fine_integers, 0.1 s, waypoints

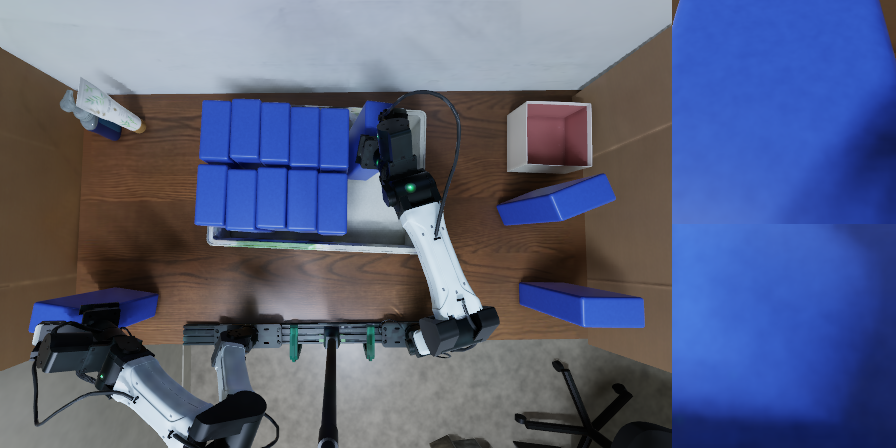R 529 -114 209, 65 12 -75, -2 -99 -17, 68. L 96 581 203, 10 81 -58, 99 -14 -1, 68. Camera 289 -12 867, 6 0 -100, -1 -100 0
52879,-11401,20856,-28039,1145,-10273,6769,9597,58070,20341,-17746,-15412,-9094,6821

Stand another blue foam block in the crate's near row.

52532,-11122,21099,-27876,1121,-9970,8076,10066,57841,25876,-17469,-15207,-9419,5559
